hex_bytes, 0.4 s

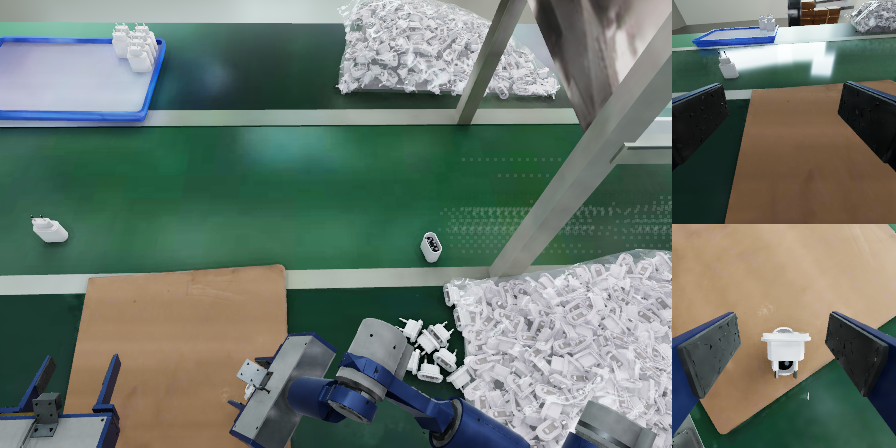R -113 752 164, -47 85 25, 47 0 88, 66. L -358 703 176, -6 37 93, 100 4 5, 86. Camera 842, 2 85 52, 100 -3 0

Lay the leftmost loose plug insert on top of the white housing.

8167E36CE8008008003B8800800800800800800000
